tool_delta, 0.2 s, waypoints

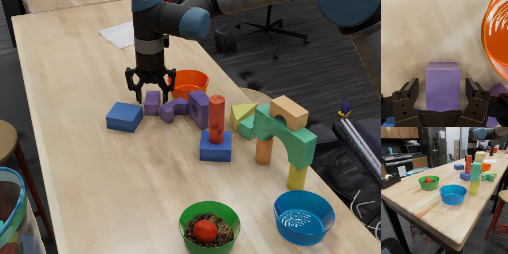R -109 699 1066, -1 100 0, 100 1 -4, 58. Camera 729, 0 60 80, 100 0 0

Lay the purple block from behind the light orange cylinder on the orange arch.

R499501504500500499460
